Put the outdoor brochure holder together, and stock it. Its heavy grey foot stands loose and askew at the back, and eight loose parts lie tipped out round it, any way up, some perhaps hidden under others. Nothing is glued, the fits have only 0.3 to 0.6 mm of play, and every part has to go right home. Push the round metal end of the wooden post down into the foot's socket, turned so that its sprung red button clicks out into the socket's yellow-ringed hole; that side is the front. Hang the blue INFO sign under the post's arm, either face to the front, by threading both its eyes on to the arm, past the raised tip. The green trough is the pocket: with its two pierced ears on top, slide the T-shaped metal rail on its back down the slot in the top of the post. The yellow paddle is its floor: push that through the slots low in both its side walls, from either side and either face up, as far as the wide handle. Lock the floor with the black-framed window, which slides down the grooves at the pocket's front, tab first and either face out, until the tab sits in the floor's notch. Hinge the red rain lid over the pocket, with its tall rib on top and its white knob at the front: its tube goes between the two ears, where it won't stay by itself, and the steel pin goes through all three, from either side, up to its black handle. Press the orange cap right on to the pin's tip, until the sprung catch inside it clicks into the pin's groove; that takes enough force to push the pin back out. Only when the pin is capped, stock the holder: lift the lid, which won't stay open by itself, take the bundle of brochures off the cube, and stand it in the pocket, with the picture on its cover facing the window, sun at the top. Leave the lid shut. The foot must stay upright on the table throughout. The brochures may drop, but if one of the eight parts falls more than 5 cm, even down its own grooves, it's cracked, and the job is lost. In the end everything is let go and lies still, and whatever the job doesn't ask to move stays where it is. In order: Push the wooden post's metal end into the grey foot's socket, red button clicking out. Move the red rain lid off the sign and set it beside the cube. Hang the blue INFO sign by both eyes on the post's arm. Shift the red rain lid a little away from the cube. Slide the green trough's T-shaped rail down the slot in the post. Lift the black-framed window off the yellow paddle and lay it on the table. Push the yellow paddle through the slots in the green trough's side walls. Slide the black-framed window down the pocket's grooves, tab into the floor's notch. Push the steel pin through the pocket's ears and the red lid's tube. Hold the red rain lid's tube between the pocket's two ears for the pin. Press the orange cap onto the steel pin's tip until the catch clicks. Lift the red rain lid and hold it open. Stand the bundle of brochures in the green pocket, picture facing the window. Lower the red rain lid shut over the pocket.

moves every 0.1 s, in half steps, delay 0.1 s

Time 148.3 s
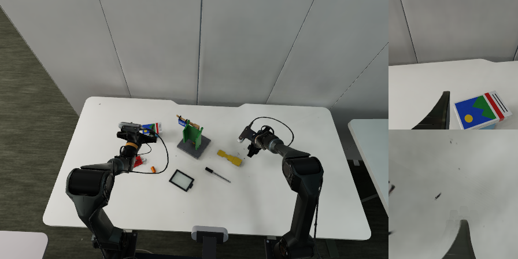C558 R583752389510589544556458571058 L444715387513533593599502486092

R513474523540484526500
R495476508534480530500
R477482487524476537500
R466484474519474541500
